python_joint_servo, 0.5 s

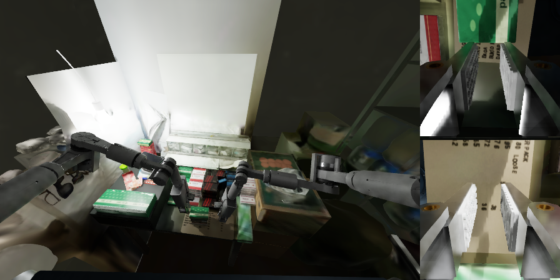R joints -43 86 32 -81 51 74 -14, 394 -47 63, 1 21 -98, 100 -7 0, 20. L joints 11 76 1 -99 -75 64 -7, 402 121 125, 0 -10 -100, -100 5 0, 18. Torso joints 180. Base. Camera 55 -2 804, 81 1 -58, 2 -100 0
right.servo_j([-0.745, 1.505, 0.560, -1.410, 0.888, 1.291, -0.250])
right.gripper.move(0.020)
left.servo_j([0.188, 1.328, 0.018, -1.729, -1.312, 1.112, -0.124])
left.gripper.move(0.018)
torso.move(0.180)
base.move(0.000, 0.000, 0.000)

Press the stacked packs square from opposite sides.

right.servo_j([-0.743, 1.535, 0.560, -1.368, 0.879, 1.281, -0.262])
right.gripper.move(0.021)
left.servo_j([0.260, 1.247, 0.013, -1.770, -1.255, 1.032, -0.082])
left.gripper.move(0.020)
